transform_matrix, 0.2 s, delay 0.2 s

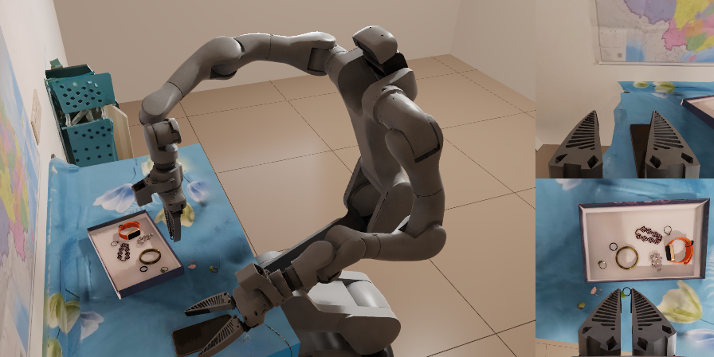R 400 -62 62, -1 0 -100, 18 -98 0, 22. L 423 336 96, 93 0 -38, 0 -100 0, 119. Base. Camera 525 1131 1060, -27 -78 -56, -95 33 0
right matrix: 0.984 0.176 -0.006 0.400 0.176 -0.984 0.000 -0.062 -0.006 -0.001 -1.000 0.062; gripper: 0.022
left matrix: 0.377 0.005 0.926 0.423 0.001 -1.000 0.005 0.336 0.926 -0.001 -0.377 0.096; gripper: 0.119
base: 0.000 0.000 0.000

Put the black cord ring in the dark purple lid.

right matrix: 0.984 0.176 -0.006 0.400 0.176 -0.984 0.000 -0.062 -0.006 -0.001 -1.000 0.065; gripper: 0.018
left matrix: 0.379 0.006 0.925 0.423 0.001 -1.000 0.006 0.336 0.926 -0.001 -0.379 0.096
